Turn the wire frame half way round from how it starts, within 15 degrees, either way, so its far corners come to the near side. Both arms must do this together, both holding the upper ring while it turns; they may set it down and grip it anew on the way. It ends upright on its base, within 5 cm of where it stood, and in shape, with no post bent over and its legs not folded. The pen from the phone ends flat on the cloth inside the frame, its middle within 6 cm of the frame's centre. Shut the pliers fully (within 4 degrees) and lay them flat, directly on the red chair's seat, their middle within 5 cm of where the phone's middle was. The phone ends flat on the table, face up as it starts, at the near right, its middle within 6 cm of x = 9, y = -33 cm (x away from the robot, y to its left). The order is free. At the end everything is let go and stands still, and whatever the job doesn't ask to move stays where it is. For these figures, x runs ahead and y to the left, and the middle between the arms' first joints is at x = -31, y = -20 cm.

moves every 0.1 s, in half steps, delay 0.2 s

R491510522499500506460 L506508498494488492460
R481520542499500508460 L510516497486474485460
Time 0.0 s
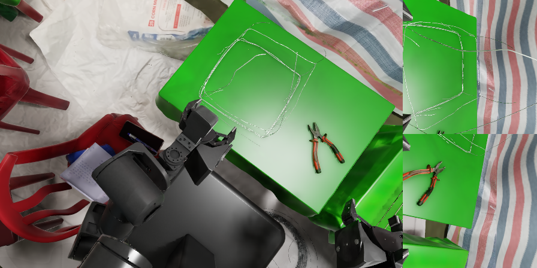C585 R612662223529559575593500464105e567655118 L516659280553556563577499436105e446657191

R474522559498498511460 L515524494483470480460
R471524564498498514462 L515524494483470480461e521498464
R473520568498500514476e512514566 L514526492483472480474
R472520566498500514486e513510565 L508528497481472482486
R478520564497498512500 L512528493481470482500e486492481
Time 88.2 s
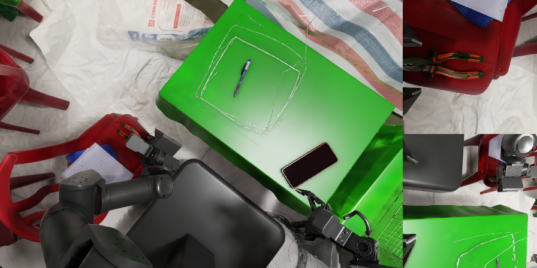C585 R565685218444573539557500582081e604642113 L447749263451582530553500585054e428647218

L518462484e485490496
L507492490e494500489
L498502491
L501500494
L501500494
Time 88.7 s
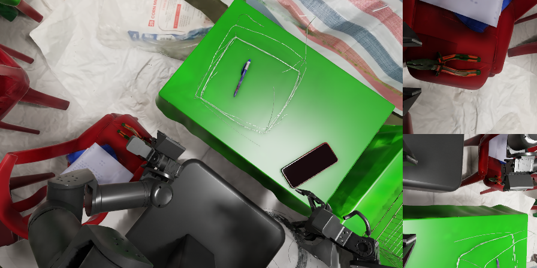C585 R565685218444573539557500582081e604642113 L450741261452582531554500584054e424644219

L500500497
L500500497
hold
hold
hold
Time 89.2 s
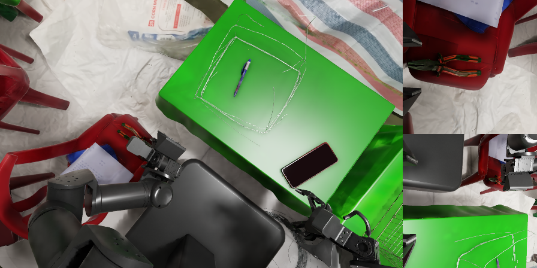C585 R565685218444573539557500582081e604642113 L450741260452582530554500584054e424644219

hold
hold
hold
hold
hold
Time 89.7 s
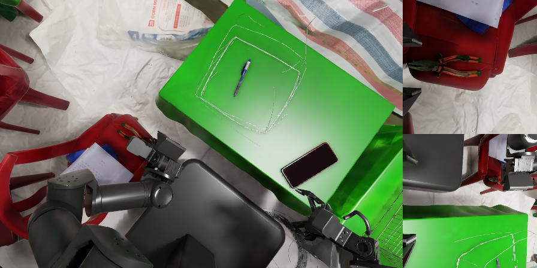C585 R565685218444573539557500582081e604642113 L450741260452582530554500584054e424644219

hold
hold
hold
hold
hold
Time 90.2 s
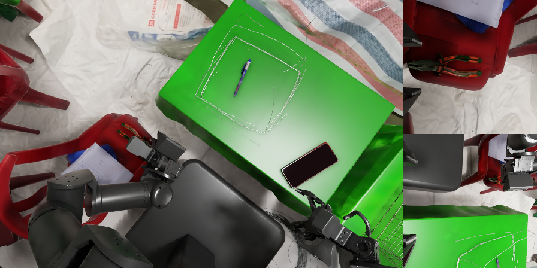C585 R565685218444573539557500582081e604642113 L450741260452582530554500584054e424644219

done
